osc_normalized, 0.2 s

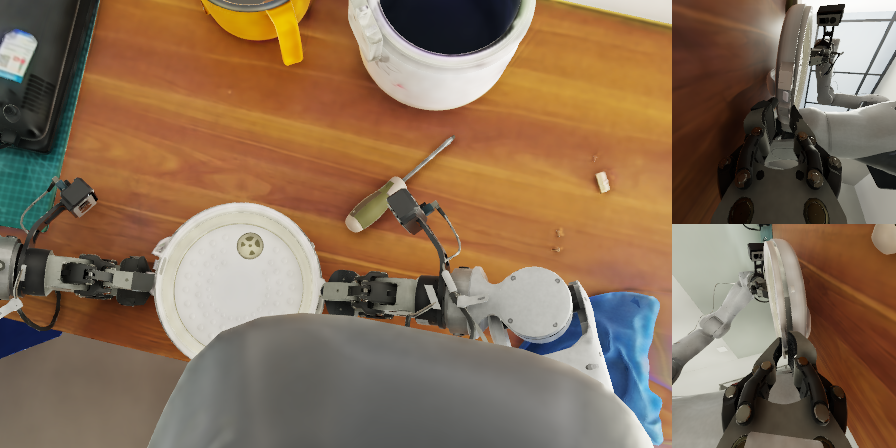R 266 49 79, -11 95 -30, 4 -30 -95, 7. L 230 275 53, 14 -97 -20, 3 -20 98, 15. Camera 177 20 1048, 17 4 -98, 22 -98 0

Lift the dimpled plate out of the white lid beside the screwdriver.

[0.001, -0.006, 0.028, -0.013, -0.001, 0.000, 1.00, 0.000, 0.000, 0.000, 0.000, 0.000, 0.000, 1.00]
